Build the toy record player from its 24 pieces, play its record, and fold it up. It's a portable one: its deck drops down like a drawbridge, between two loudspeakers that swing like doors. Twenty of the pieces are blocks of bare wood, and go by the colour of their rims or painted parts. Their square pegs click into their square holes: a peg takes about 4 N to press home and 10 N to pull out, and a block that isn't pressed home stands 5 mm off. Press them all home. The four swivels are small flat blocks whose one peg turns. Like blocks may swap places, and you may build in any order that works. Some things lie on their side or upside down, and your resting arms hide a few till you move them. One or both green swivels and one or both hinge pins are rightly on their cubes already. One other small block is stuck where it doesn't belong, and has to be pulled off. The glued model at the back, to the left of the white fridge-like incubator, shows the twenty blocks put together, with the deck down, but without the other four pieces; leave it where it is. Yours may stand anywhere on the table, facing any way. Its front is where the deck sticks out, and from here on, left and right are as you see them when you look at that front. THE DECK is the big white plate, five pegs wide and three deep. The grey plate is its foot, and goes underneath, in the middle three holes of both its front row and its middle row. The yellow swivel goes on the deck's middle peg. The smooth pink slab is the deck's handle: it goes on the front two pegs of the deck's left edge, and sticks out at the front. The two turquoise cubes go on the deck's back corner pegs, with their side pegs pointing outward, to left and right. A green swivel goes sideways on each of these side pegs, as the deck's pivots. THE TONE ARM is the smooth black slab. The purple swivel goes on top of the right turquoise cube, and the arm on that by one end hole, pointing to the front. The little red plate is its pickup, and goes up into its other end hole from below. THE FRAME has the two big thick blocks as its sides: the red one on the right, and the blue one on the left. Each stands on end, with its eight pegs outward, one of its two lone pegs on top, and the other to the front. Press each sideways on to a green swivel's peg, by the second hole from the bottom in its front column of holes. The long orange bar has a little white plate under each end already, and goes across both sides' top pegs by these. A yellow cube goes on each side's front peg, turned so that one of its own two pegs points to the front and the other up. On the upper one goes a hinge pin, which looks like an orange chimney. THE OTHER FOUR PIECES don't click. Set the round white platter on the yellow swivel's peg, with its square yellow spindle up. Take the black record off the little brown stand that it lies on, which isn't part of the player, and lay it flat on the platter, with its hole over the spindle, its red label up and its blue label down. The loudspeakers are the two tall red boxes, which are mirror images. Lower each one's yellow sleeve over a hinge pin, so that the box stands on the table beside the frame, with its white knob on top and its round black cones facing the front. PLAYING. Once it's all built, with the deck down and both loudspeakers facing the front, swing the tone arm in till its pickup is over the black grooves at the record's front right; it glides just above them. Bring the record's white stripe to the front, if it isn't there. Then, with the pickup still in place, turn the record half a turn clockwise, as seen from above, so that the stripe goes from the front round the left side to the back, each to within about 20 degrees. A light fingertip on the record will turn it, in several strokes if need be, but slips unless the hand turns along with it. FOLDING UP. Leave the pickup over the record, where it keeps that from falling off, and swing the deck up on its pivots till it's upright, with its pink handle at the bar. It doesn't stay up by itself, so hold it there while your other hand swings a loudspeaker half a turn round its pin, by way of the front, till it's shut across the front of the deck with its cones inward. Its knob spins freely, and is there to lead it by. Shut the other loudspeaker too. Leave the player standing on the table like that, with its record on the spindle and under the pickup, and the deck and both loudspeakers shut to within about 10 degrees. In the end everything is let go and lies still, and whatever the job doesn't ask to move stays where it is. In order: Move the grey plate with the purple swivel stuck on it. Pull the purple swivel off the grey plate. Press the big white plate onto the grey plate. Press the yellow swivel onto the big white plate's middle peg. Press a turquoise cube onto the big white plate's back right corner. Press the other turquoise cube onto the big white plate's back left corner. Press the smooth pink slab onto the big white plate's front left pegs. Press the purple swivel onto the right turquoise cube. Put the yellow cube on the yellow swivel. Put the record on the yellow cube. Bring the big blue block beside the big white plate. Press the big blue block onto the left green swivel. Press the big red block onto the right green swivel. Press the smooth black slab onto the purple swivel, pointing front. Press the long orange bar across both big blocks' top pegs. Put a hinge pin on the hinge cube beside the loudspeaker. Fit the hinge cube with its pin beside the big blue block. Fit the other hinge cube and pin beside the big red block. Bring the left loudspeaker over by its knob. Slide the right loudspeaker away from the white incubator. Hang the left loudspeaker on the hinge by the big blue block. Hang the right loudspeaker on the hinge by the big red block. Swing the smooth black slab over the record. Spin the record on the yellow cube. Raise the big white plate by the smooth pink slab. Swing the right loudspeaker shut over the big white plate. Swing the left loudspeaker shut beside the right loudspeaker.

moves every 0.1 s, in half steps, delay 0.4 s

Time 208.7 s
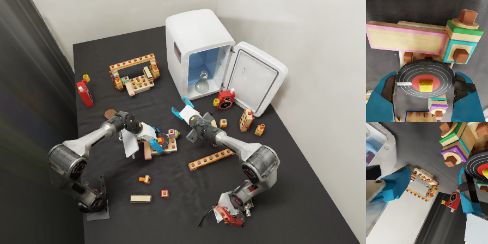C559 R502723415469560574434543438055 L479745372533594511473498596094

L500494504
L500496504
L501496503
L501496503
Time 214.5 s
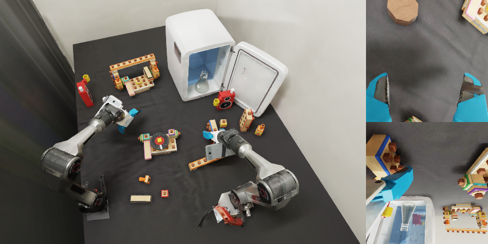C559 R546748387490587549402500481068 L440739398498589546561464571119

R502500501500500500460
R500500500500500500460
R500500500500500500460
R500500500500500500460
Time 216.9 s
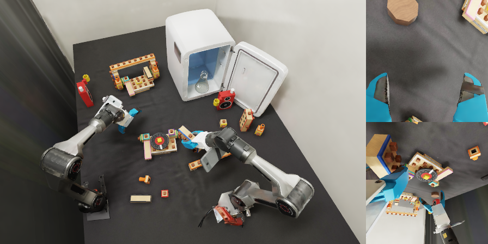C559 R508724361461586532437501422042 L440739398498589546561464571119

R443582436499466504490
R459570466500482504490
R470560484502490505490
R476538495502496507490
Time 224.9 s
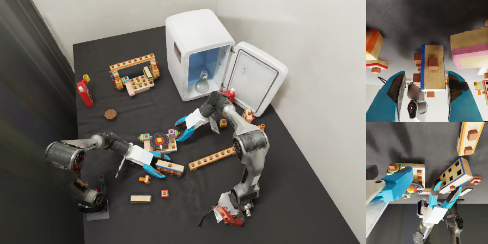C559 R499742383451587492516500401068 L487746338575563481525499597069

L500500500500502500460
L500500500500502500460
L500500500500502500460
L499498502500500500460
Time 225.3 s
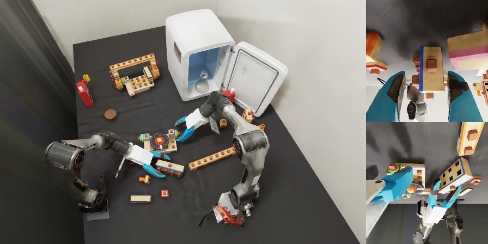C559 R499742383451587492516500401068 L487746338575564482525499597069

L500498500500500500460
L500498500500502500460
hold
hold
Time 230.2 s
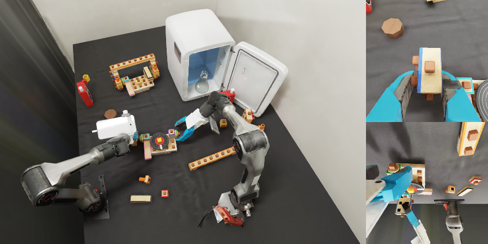C559 R499744383451587492516500401059 L441735377488577563599502516041

R497504501
hold
hold
hold
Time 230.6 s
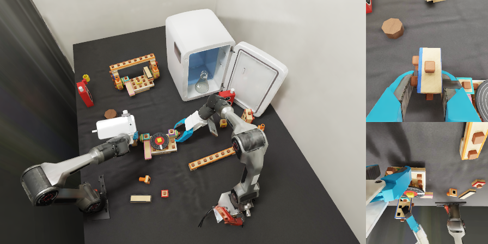C559 R498747384451587493515501401059 L441735377488577563599502516041

R498502499500500500460
R498500499500500500460
R498500499500500500460
R498500499500500500472
R500500500500500500472
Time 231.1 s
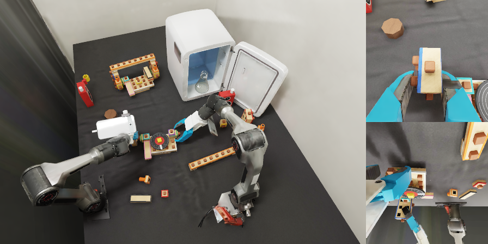C559 R498747384451587493515500401045 L441735377488577563599502516041

R500500500500500500472
hold
hold
hold
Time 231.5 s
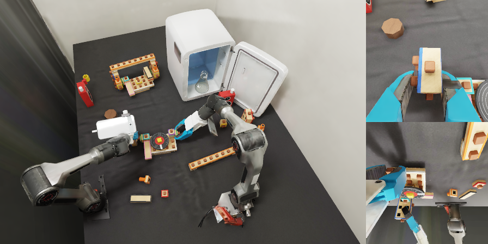C559 R498747384451587493515500401029 L441735377488577563599502516041

hold
L503500499
L507500498
L509500499500498500490
L511500500
L513500500
L513500500
L515500501
L516500502
L518498503
L518498503
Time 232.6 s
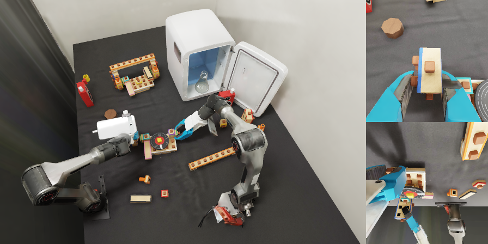C559 R498747384451587493515500401029 L442735377488577563599503516041

L518498503
L518498503
L516498502
L514498503
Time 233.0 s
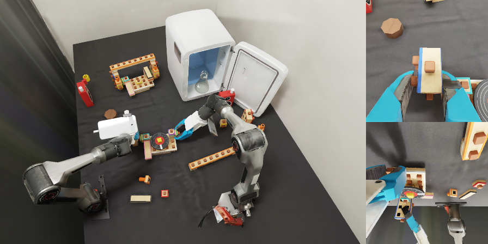C559 R498747384451587493515500401029 L442735377487577562599503517041

L514498503
L514498503
L510498502
L506500500
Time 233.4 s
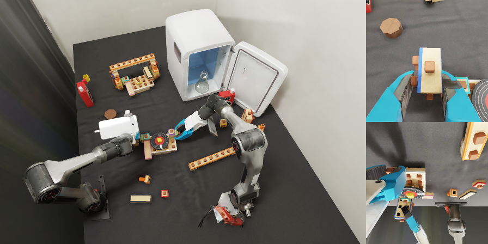C559 R498747384451587493515500401029 L443735377487577562599503517041

hold
hold
hold
L506500500
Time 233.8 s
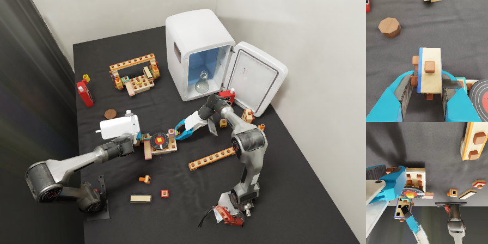C559 R498747384451587493515500401029 L445735377487577562598502517041

L508502501497500501490
R497498497 L523500502500502496490
R493496495 L537496505502504490490
R491494495499500502490 L548494507503508486490
R488494493 L560490510503510482490
R486492493499498504490 L573488510504512478490
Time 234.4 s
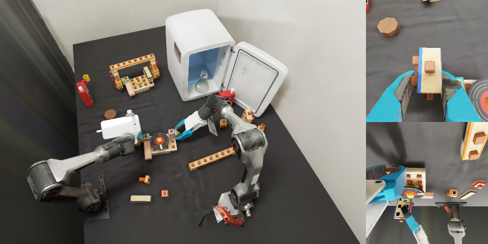C559 R498747384451587493515500401029 L445735377487577562598503517041

R484490492 L586484511505514474490
R480488490498498506490 L594482512507516470490
R478488490498500506490 L605478511508518467490
R476486489497500507490 L619474512508520462490
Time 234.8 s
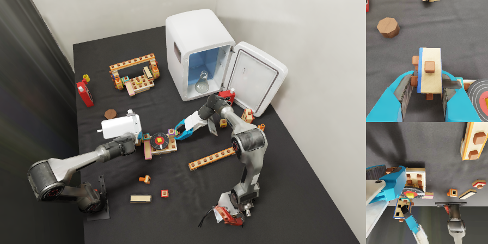C559 R498747384451587493515500401029 L446735377487577562599503517041

R473484488497500507490 L632470513509522459490
R473484488497500507490 L630470512509522459490
R474484488497500507490 L628470512509522459490
R474484488497500507490 L628470512509522459490
R474484488497500507490 L628470512509522459490
R474484488497500507490 L628470512509522459490
R474484488497500507490 L628470512508522460490
R483490494498500506490 L590480510506516472490
R492494499499500502490 L550490508504508484490
R497498501500500500490 L512496502502504494490
R505502504501500498490 L475500497500498504490
R503500503 L477500498
R503500503 L482500497
R503500503 L482502496
L482502496
R503500503 L484502498
R503500503 L484502498
R503500503 L484502496
R503500503 L486502497
L485502499
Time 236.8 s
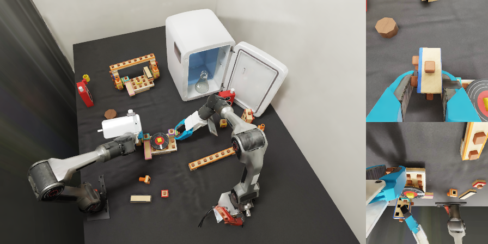C559 R498747384451587493515500401029 L446735377488577562599502516041

L485502499
L488500498
L488500498
L490502498
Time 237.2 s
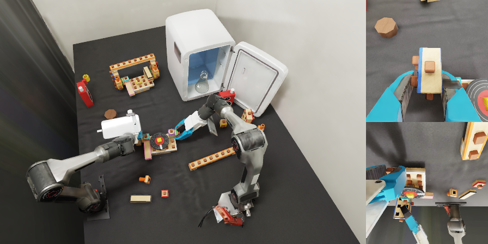C559 R498747384451587493515500401029 L446735377489577563599501516041

L492500499
L494500498
L494500498
L494500498
L494500498
L494500500
L494500500
L494500498
L496500499
L494500498
L494500498
R500500500500500500527 L494500498
R500500500500500500527 L496500499
R500500500500500500522 L496500500
R498498499499502502505
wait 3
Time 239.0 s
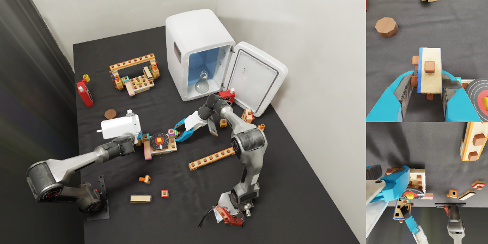C559 R499747384452587493516501401054 L446735377489577562599501516041

hold
hold
hold
hold
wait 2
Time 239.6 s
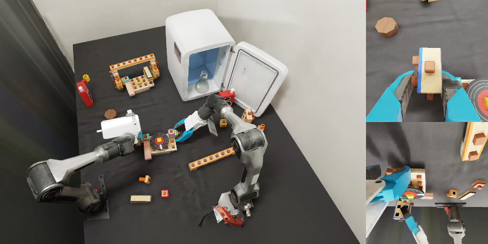C559 R498747383451587493515500401055 L446735377489577562599501516041

hold
hold
hold
hold
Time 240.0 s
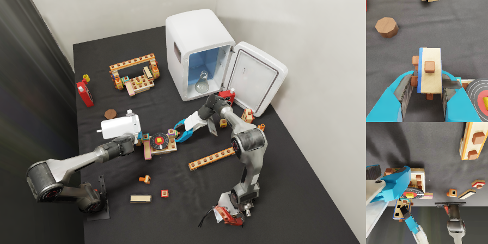C559 R498747383451587492515500401055 L446735377488577562599502516041

L502500501501500498519
L502500501501500498519
L502500501500500500517
L511498504
L511498504
L511498504
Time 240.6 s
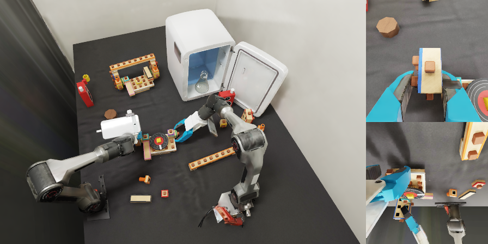C559 R498747383451587492515500401055 L444736376486578562598504517057

L511498504
L511498504
L509498503
L507496503
L507496503
L507496503
L505496504
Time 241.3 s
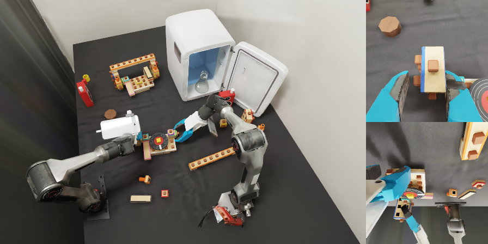C559 R498747383451587492515500401055 L444736376486578562598504517059

L503496503
L503496503
L504496501
L504498501
hold
R509470505503500499514 L504474482
R519440511504502500514 L510450463499500497500
R549414542509520499508 L525420445502504494500
R574404566510536495500 L533404433503506493500
R604412575508554495500 L547398483518506487500
R623422576505564493500 L555398536531504486500
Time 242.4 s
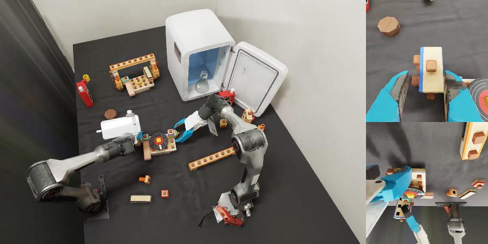C559 R499744384450587494514501401067 L446733375488578562598502517059

R639434563502572494500 L552410577539502487500
R648440555500576496500 L550418595545502489500
R657448544499580497500 L549436591540506491500
R661458532496582499500 L549448580533508491500
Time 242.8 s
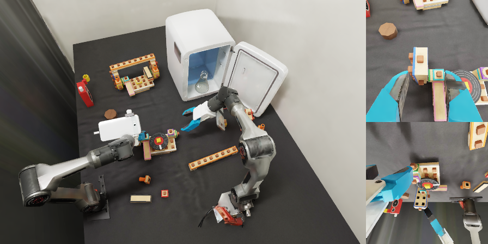C559 R513729396452587512488507401068 L454718371494574567599495514059

R666468517496586500500 L543458563526508493500
R670474508497588503500 L539464551522508493500
R672482498498588506500 L525476531514506497500
R674486492498590506500 L513486516507504498500
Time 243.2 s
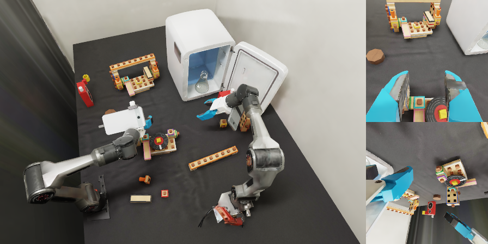C559 R538718404463587532447508416068 L462707385500558582599486510059

R663496486500586506500 L504492506
R654504481500582504500 L500496504
R630520483502568505500 L501496503
R613530484503558503500 L501496503
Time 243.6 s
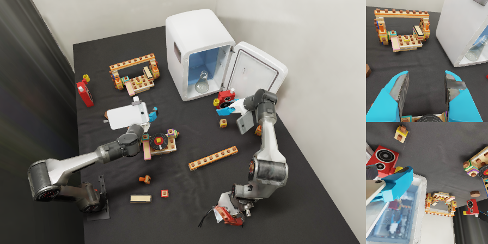C559 R565715403479587544413504451068 L466703391505551586598482505059

R575538498502538501500 L501496503
R546542509503522499500
R526528512503510499500
R515516510
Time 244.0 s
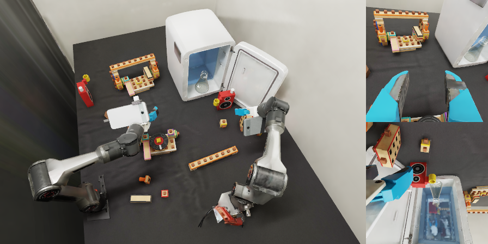C559 R586717399495587549400500490068 L466703391505550586598482505059

R512508507
R508506507
R508506507
R506506507
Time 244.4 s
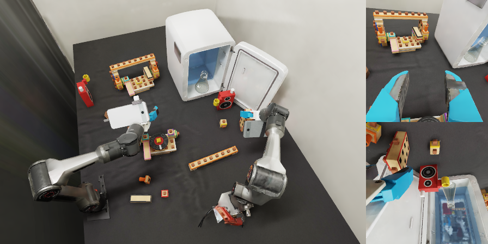C559 R590722399499587550400499499068 L467703392505550587598482505059

R505506504
R505502504
hold
hold
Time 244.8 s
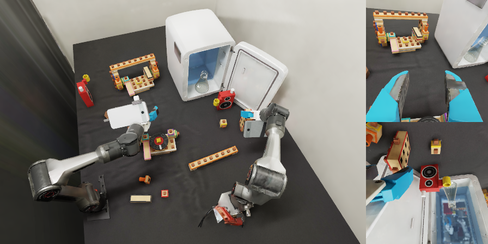C559 R591722399499587550400499500068 L467703392505550587598482505059

hold
hold
hold
R499512504
